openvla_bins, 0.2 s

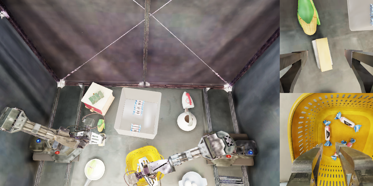R 36 452 1098, -10 48 87, -42 -82 39, 24. L -244 257 1161, 33 6 94, 94 10 -33, 62. Camera 1243, 0 -43 -90

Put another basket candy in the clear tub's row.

127 132 134 128 128 128 99 128 128 128 128 128 128 253
